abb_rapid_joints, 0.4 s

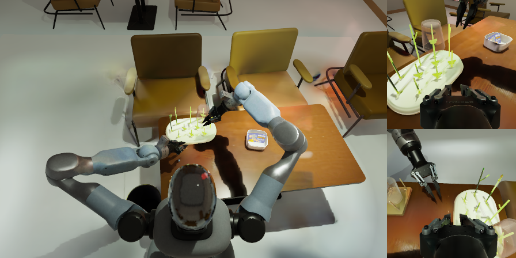R joints -117 -60 74 65 78 -1 -72, 559 -69 211, -10 63 -77, 99 16 0, 20. L joints 124 33 -82 -126 -102 13 -18, 479 33 119, 55 -57 -60, -72 -70 0, 22. Camera -174 7 1234, 56 -1 -83, 0 -100 1
T_ROB_R: MoveAbsJ [-117.4,-60.3,74.5,65.5,78.4,-1.0,-72.4], vmax, fine, tool0;
T_ROB_R: g_MoveTo 20.4;
T_ROB_L: MoveAbsJ [124.5,32.9,-81.7,-126.2,-102.0,13.1,-18.5], vmax, fine, tool0;
T_ROB_L: g_MoveTo 21.7;

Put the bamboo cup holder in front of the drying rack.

T_ROB_R: MoveAbsJ [-115.7,-58.6,73.8,70.1,76.8,0.0,-72.1], vmax, fine, tool0;
T_ROB_R: g_MoveTo 22.1;
T_ROB_L: MoveAbsJ [121.5,26.1,-78.8,-126.0,-93.7,16.6,-6.1], vmax, fine, tool0;
T_ROB_L: g_MoveTo 22.0;
